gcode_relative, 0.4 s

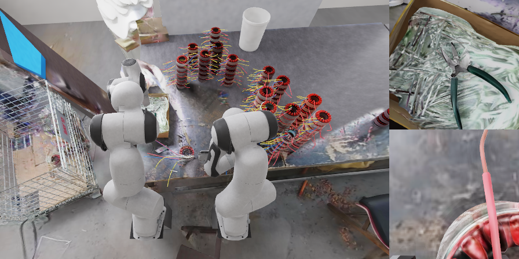R 288 -145 24, 0 0 -100, 3 -100 0, 47. L 599 292 234, -1 0 -100, -87 -50 1, 37. Camera -159 -18 1218, 48 0 -88, 0 -100 0

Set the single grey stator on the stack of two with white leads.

T1 G91 G1 X0.1 Y-0.4 Z0.8 A0.0 B0.0 C0.0 S47.0
T2 G91 G1 X0.0 Y0.0 Z0.0 A0.0 B0.0 C0.0 S36.2
